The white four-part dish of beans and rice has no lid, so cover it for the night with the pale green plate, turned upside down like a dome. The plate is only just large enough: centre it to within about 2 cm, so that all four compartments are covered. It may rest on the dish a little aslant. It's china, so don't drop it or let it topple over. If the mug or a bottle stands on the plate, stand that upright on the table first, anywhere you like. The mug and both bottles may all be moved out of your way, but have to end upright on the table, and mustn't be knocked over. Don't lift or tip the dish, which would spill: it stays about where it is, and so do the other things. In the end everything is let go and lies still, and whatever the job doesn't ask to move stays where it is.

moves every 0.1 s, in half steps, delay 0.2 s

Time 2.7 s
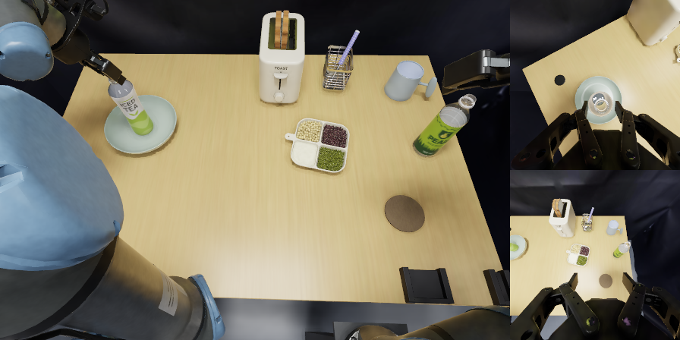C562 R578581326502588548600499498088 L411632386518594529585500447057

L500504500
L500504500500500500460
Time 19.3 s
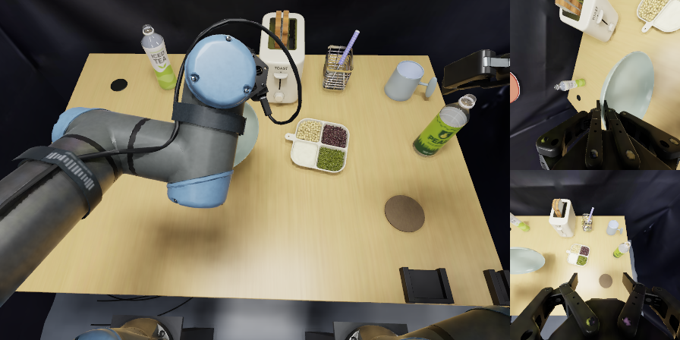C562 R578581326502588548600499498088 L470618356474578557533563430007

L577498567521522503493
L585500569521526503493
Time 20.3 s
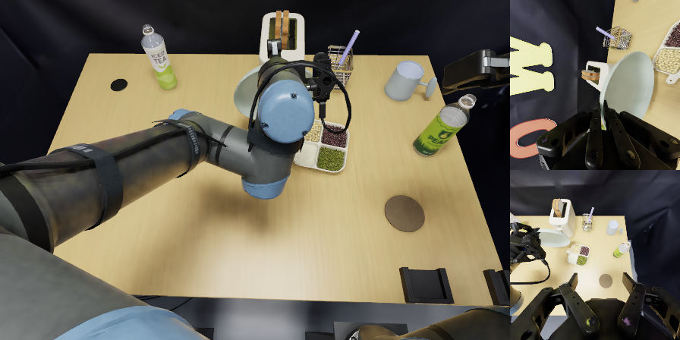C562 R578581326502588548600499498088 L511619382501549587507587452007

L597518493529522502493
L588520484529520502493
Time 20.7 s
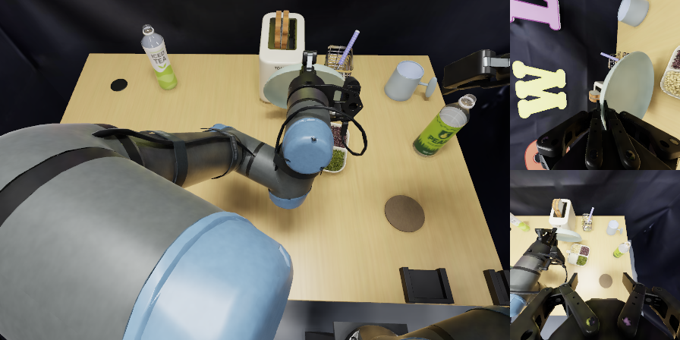C562 R578581326502588548600499498088 L530621383514531594500595468007

L556516476521514500493
L545514476516512500493
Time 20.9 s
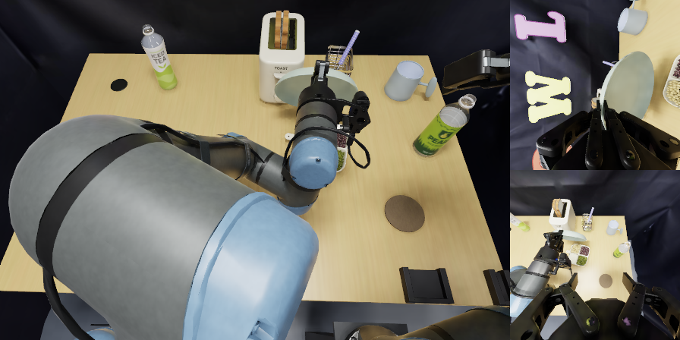C562 R578581326502588548600499498088 L537623381519523595498597477007

L533512481513508500493
L520508488506504501493
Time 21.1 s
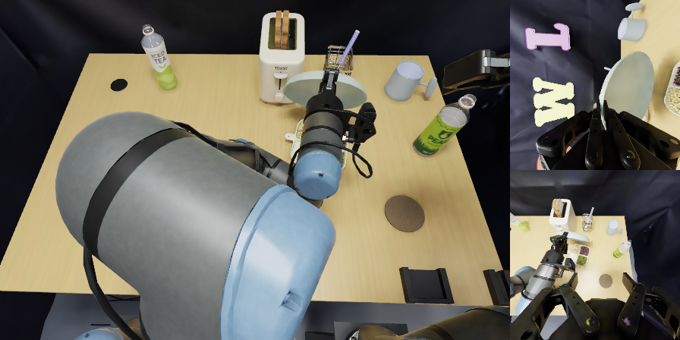C562 R578581326502588548600499498088 L542624379523518596497598483007

L509504496
hold
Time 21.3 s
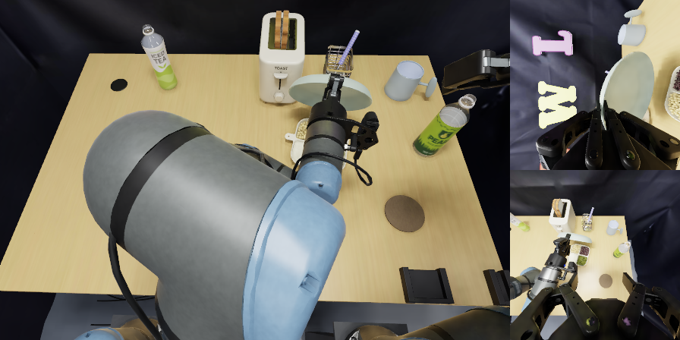C562 R578581326502588548600499498088 L545625377525514596496599487007

hold
hold
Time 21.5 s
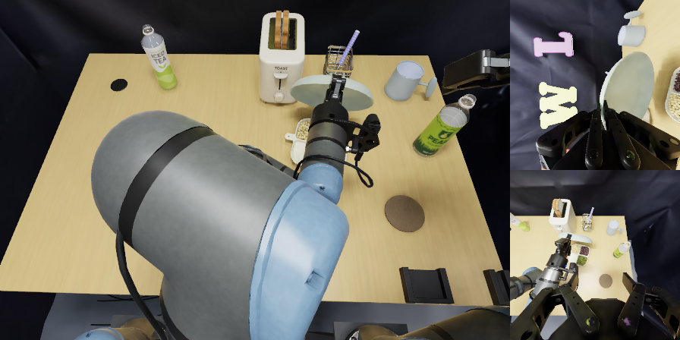C562 R578581326502588548600499498088 L545626377525514596496599487007

hold
L500512500493502501493
L502526501487504502493
L501526503487504502493
L499524502493502501493
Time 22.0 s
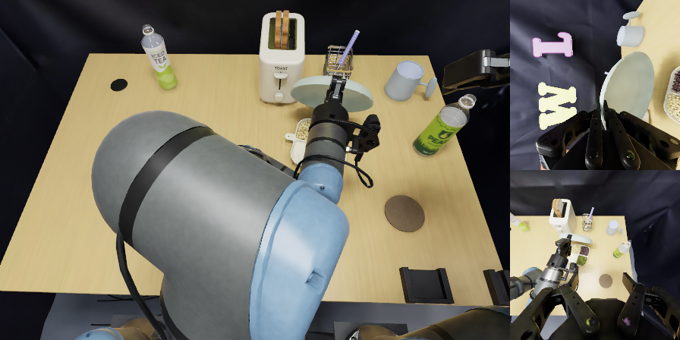C562 R578581326502588548600499498088 L545627377526516595496599485007

L497524501
L498532499
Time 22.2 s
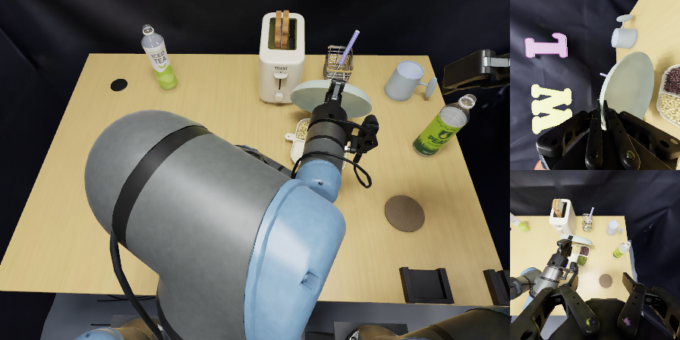C562 R578581326502588548600499498088 L546629377527519594495598481007

L500526500
L500518500
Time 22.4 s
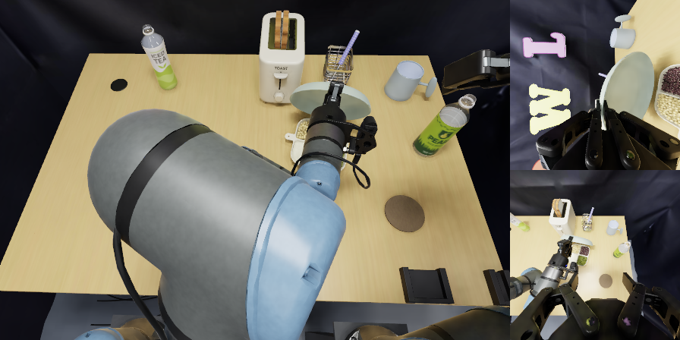C562 R578581326502588548600499498088 L545632377527520594495598480007

L500514500
L500512500
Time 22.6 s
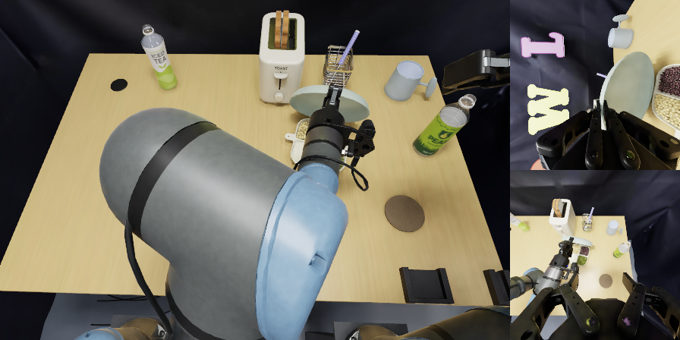C562 R578581326502588548600499498088 L545634377527520594495598480007

L500510500
L497506496500500500514
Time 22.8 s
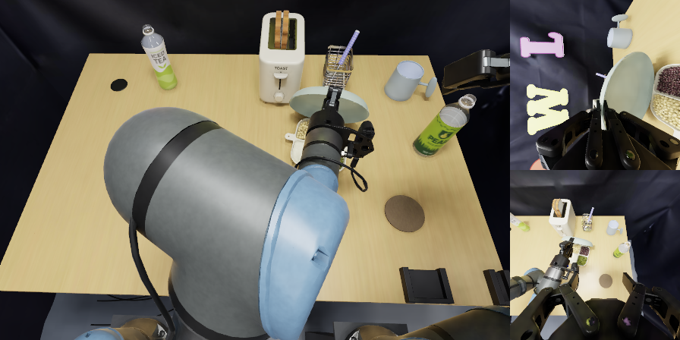C562 R578581326502588548600499498088 L545635377527520594495598480007

L496504491497500501500
L494506485497500501505
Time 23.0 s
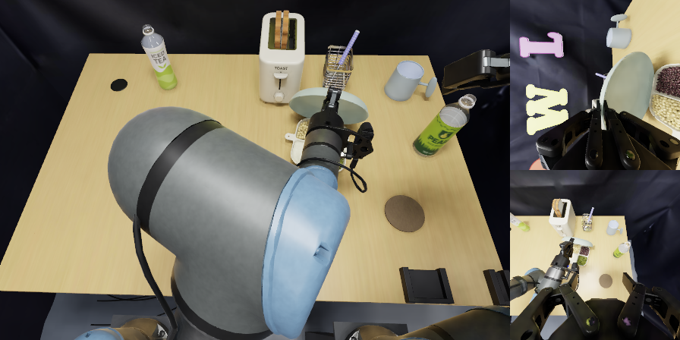C562 R578581326502588548600499498088 L545636377527520594495598480007

L495504484497498501495
L494504481499498502494
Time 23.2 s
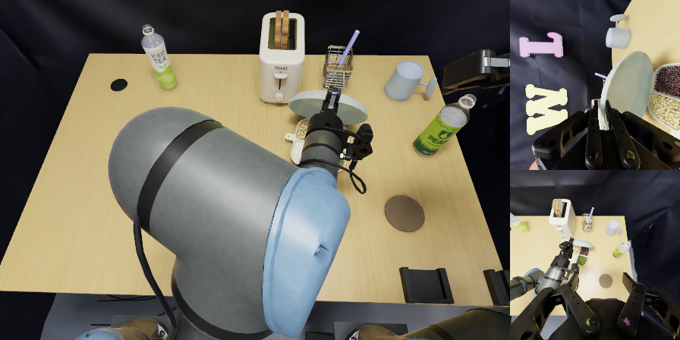C562 R578581326502588548600499498088 L545637376527522594494598479021

L495506479
L495508477497500501506
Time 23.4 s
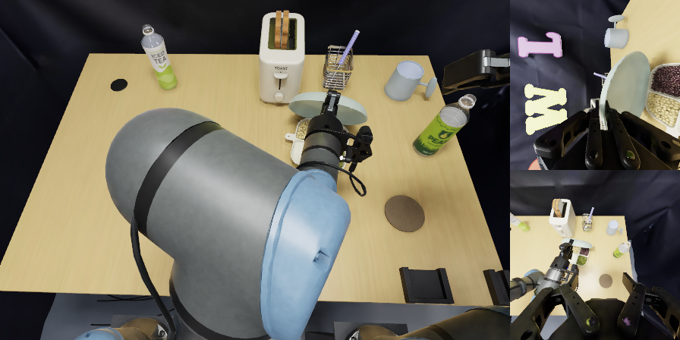C562 R578581326502588548600499498088 L545637375526522594494598479012

L494508474
L492510473496500500507
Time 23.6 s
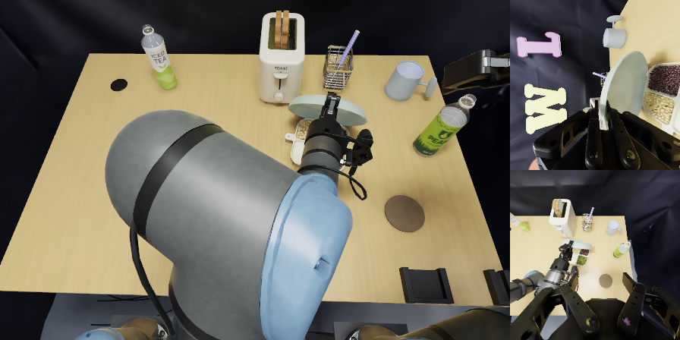C562 R578581326502588548600499498088 L544638373526522594494597479015

L491512470496498500500
L494508481
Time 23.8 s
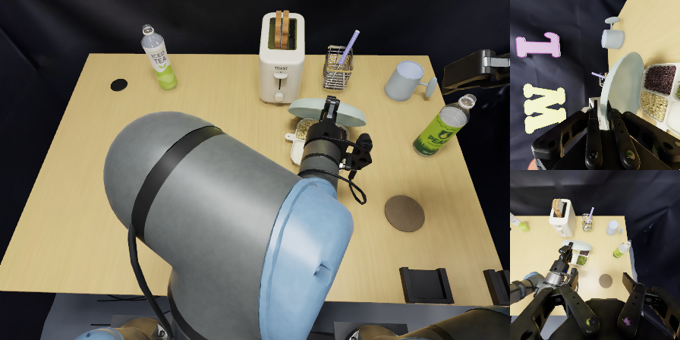C562 R578581326502588548600499498088 L544639370526523594494597478018

L494510481497498501500
L494510481496500503500
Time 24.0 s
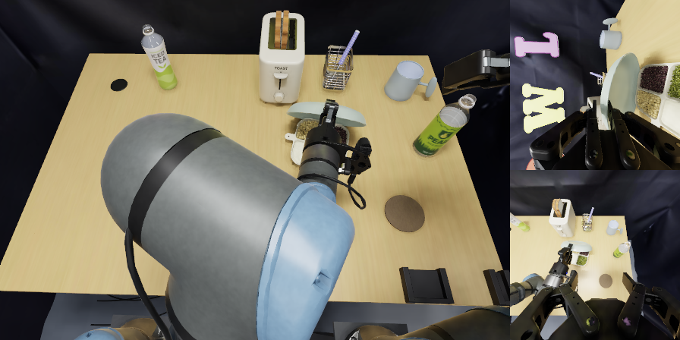C562 R578581326502588548600499498088 L543640368526525593494597476022

L492518473495500502507
L494518474495500502507
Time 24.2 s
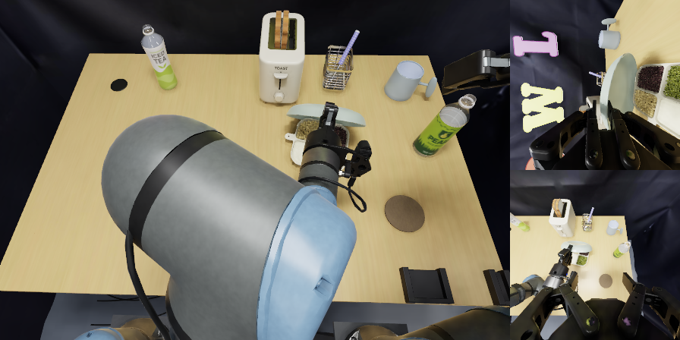C562 R578581326502588548600499498088 L543641367525525593493597475022

L494514481496500500506
L496514482495500502500
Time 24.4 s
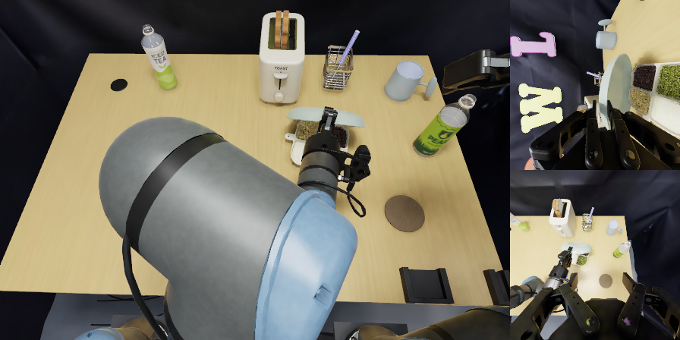C562 R578581326502588548600499498088 L542643364525527593493596474026

L494516481493500501500
L495516484
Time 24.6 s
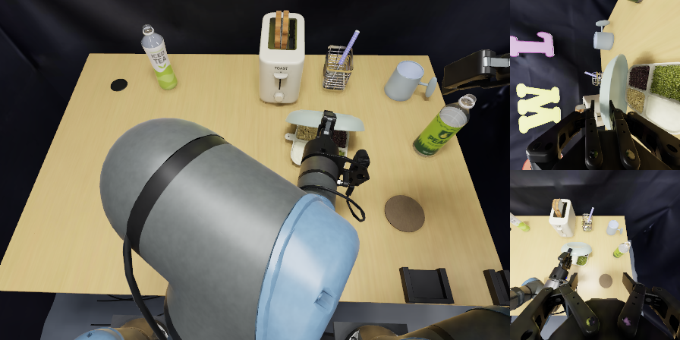C562 R578581326502588548600499498088 L541644362525529592492596472029

L494516485495500502507
L495520484495500502507
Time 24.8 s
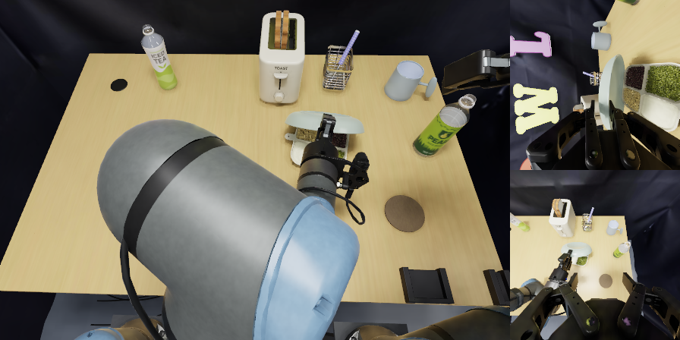C562 R578581326502588548600499498088 L541646360525531592492595470029

L497518485495500502507
L496518486493500501505
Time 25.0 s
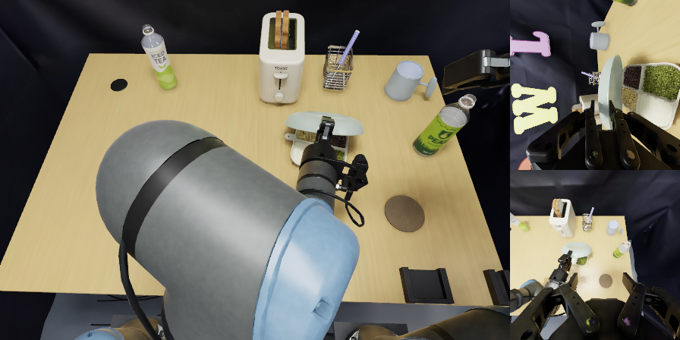C562 R578581326502588548600499498088 L541648359525533591491594468035

L496522486492500502505
L495524484492500502500
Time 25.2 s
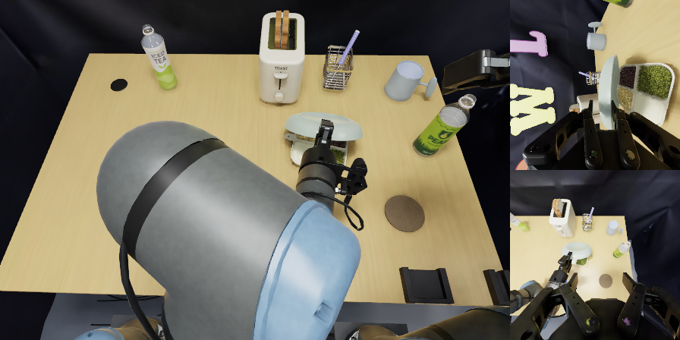C562 R578581326502588548600499498088 L540649358524534591491594467036

L496524486492500502500
L496528486492500502500
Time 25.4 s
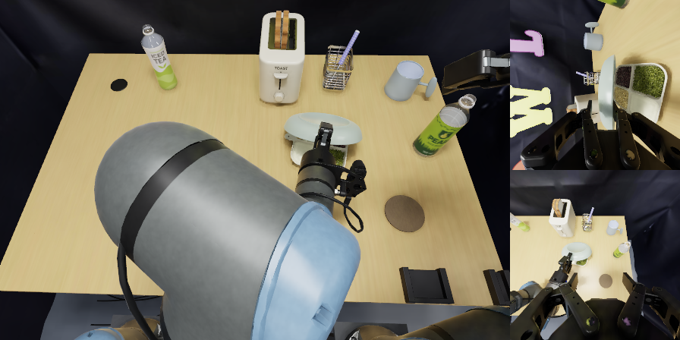C562 R578581326502588548600499498088 L540651357524536590490593465040

L496528486492500502500
L497528489493500501508
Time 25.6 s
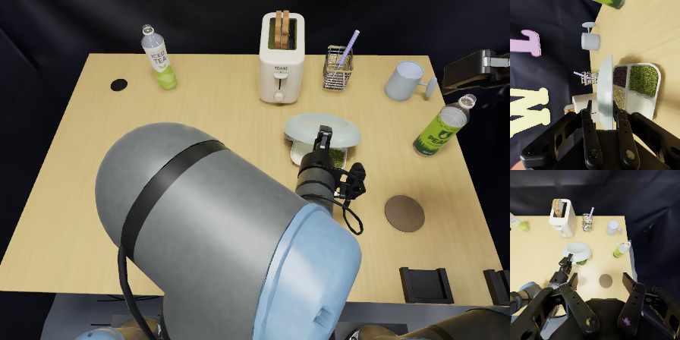C562 R578581326502588548600499498088 L540653356524539589490592463040

L497532489490500501508
L496532491492500502507
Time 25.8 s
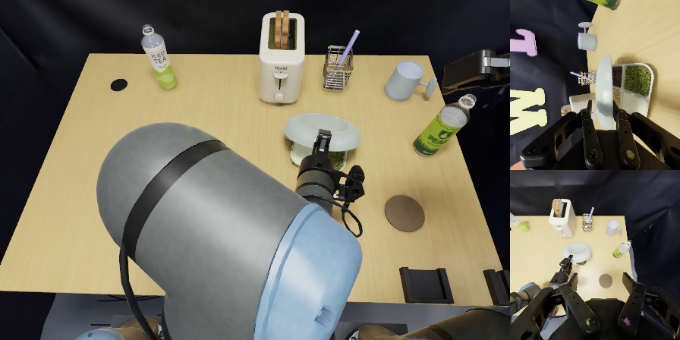C562 R578581326502588548600499498088 L539655355524541588489591461040

L496530491492500502500
L497530494492500502500
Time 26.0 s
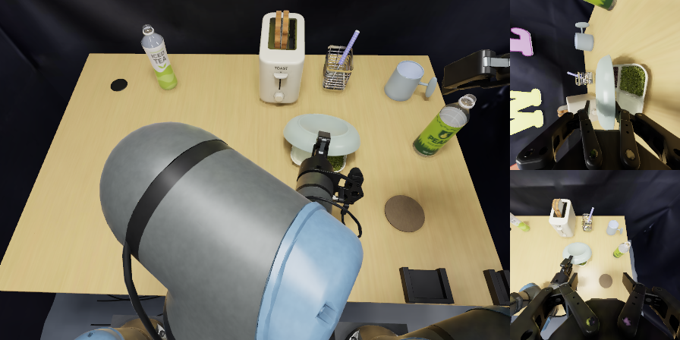C562 R578581326502588548600499498088 L539659354524544587488590458048

L498532492492500502500
L497530494492498502506
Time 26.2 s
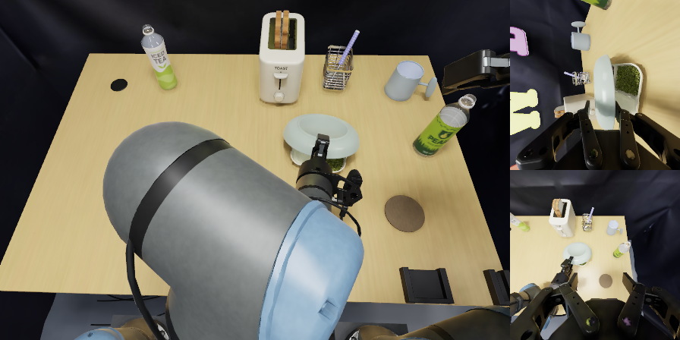C562 R578581326502588548600499498088 L539661353523545586488589456048

L497528494493498501506
L498524495493500501506
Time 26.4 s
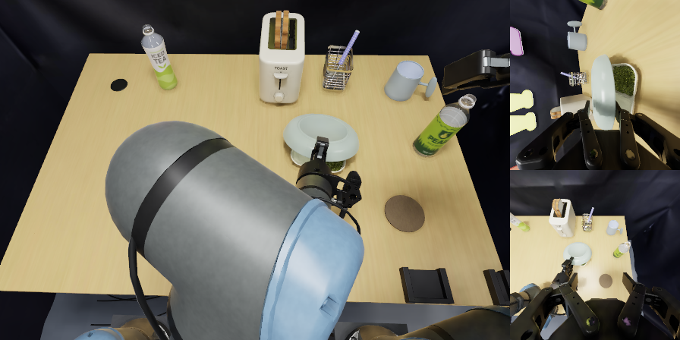C562 R578581326502588548600499498088 L539663353523547585487588454048

L499516497
L497516496496500503500
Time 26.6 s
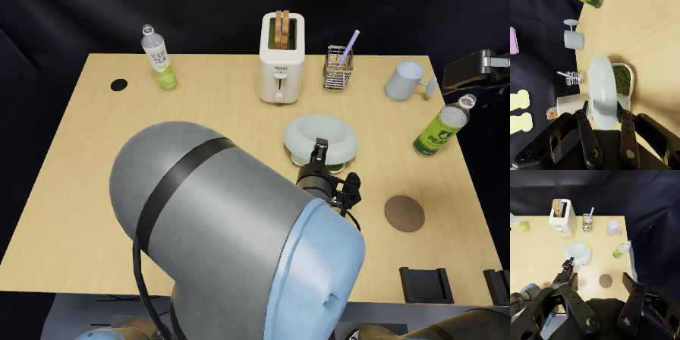C562 R578581326502588548600499498088 L539666352523550584487587452054

L497516496496500503500
L497518496495500502500
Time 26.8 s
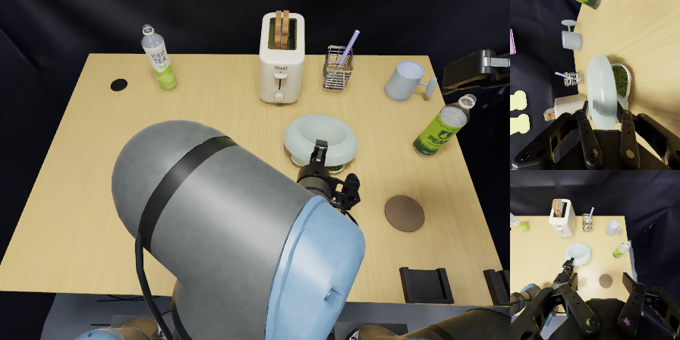C562 R578581326502588548600499498088 L539667352523550583487586451054

L499516497
L496512498
